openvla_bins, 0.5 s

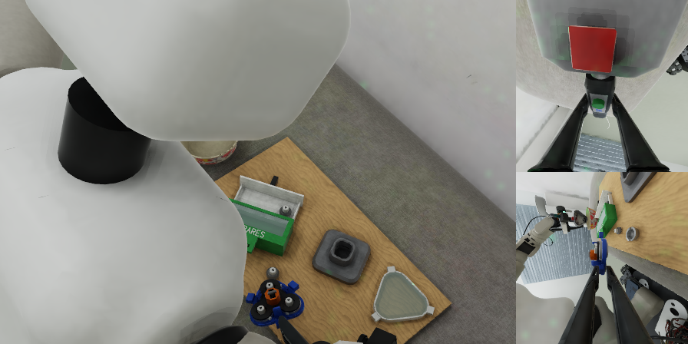R 35 189 744, -40 -52 75, 20 75 63, 7. L -136 -126 980, 0 42 91, -64 70 -33, 31. Camera 819, 0 -56 -83

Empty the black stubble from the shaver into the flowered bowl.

128 128 128 128 128 128 0 137 128 113 176 83 158 1
